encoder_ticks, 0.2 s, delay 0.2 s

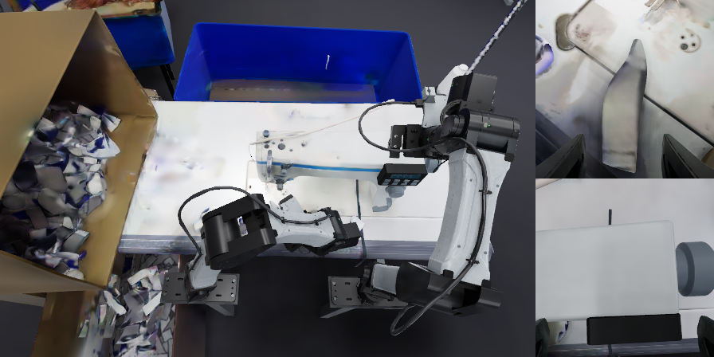R joints -14 76 99 -83 -6 -10, 274 -279 321, 50 -2 -86, -3 -100 1, 98. L joints -74 111 69 -65 -37 -116, 174 -8 52, 51 39 -77, 60 -80 0, 53. Camera -124 38 889, 47 1 -88, 3 -100 0
1893,2912,3171,1103,1985,1929,98,1208,3308,2834,1311,1631,725,53

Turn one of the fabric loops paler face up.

1893,2912,3171,1103,1985,1929,98,1213,3317,2803,1355,1632,740,52
